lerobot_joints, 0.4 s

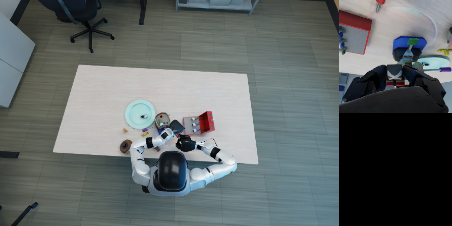R joints -67 -83 91 -25 -80 4 -49, 227 -59 144, 61 38 -69, -53 85 0, 23, tips -9 67 130, -9 95 128, -47 41 57. L joints -59 27 -55 -19 46 30 -38, 262 -31 146, -9 -2 -100, 56 -83 -3, 45, tips 5 57 124, 5 111 131, 45 46 56. Camera 65 16 1132, 32 1 -95, 8 -100 1
{"right_j1.pos": -66.7, "right_j2.pos": -82.6, "right_j3.pos": 91.4, "right_j4.pos": -25.3, "right_j5.pos": -80.5, "right_j6.pos": 3.9, "right_j7.pos": -49.1, "right_grip.pos": 24, "right_thumb_x.pos": -9.1, "right_thumb_y.pos": 66.5, "right_thumb_z.pos": 129.9, "right_index_x.pos": -9.3, "right_index_y.pos": 95.4, "right_index_z.pos": 128.0, "right_middle_x.pos": -47.3, "right_middle_y.pos": 40.7, "right_middle_z.pos": 57.2, "left_j1.pos": -59.3, "left_j2.pos": 27.3, "left_j3.pos": -55.0, "left_j4.pos": -18.9, "left_j5.pos": 46.2, "left_j6.pos": 30.1, "left_j7.pos": -37.5, "left_grip.pos": 48, "left_thumb_x.pos": 5.2, "left_thumb_y.pos": 56.7, "left_thumb_z.pos": 124.1, "left_index_x.pos": 5.2, "left_index_y.pos": 111.3, "left_index_z.pos": 130.6, "left_middle_x.pos": 45.0, "left_middle_y.pos": 46.1, "left_middle_z.pos": 56.3}

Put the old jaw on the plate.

{"right_j1.pos": -66.7, "right_j2.pos": -82.6, "right_j3.pos": 91.4, "right_j4.pos": -25.3, "right_j5.pos": -80.5, "right_j6.pos": 3.9, "right_j7.pos": -49.1, "right_grip.pos": 0, "right_thumb_x.pos": -9.1, "right_thumb_y.pos": 66.9, "right_thumb_z.pos": 129.7, "right_index_x.pos": -9.5, "right_index_y.pos": 96.2, "right_index_z.pos": 128.2, "right_middle_x.pos": -47.3, "right_middle_y.pos": 40.7, "right_middle_z.pos": 57.2, "left_j1.pos": -60.0, "left_j2.pos": 27.1, "left_j3.pos": -54.7, "left_j4.pos": -19.0, "left_j5.pos": 46.5, "left_j6.pos": 29.8, "left_j7.pos": -37.0, "left_grip.pos": 55, "left_thumb_x.pos": 5.0, "left_thumb_y.pos": 57.4, "left_thumb_z.pos": 124.0, "left_index_x.pos": 5.1, "left_index_y.pos": 110.8, "left_index_z.pos": 130.6, "left_middle_x.pos": 45.0, "left_middle_y.pos": 46.1, "left_middle_z.pos": 56.2}
